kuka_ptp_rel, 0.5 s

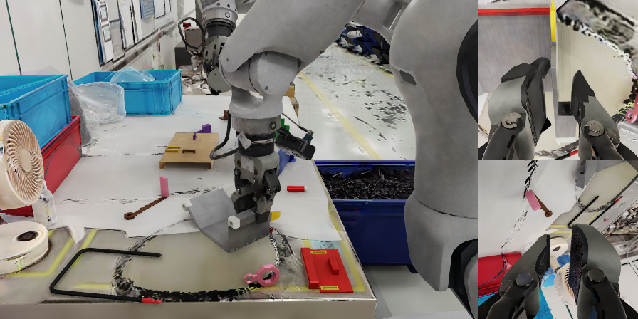R joints 35 -51 -23 -82 -134 -2 -67, 478 -101 200, 3 55 -84, -52 72 46, 14. L joints -52 -75 66 -99 63 -43 18, 406 182 54, -2 0 -100, -60 80 2, 15. Camera 447 791 400, -2 -93 -38, -100 2 0

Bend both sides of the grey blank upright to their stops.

R: PTP_REL {A1 4.59, A2 -3.98, A3 -2.73, A4 -8.49, A5 -3.61, A6 -19.06, A7 7.43}
R: GRIP(14.9)
L: PTP_REL {A1 -7.54, A2 -0.18, A3 2.99, A4 -0.94, A5 2.79, A6 -1.09, A7 8.06}
L: GRIP(15.2)
